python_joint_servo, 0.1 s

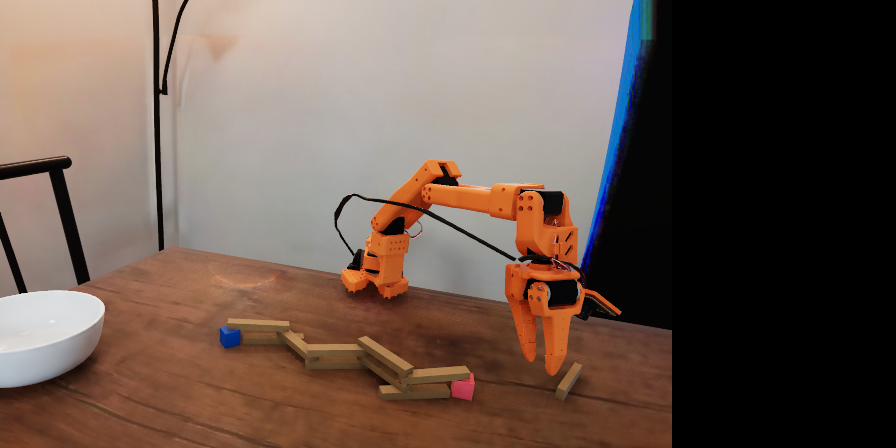R joints -46 44 -48 83 -11, 213 208 60, 14 12 -98, -85 -49 -18, 23. Camera 635 88 275, -94 -23 -24, -26 96 8
arm.servo_j([-0.796, 0.763, -0.838, 1.446, -0.197])
arm.gripper.move(0.023)

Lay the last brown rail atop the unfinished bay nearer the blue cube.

arm.servo_j([-0.943, 0.778, -0.839, 1.402, -0.011])
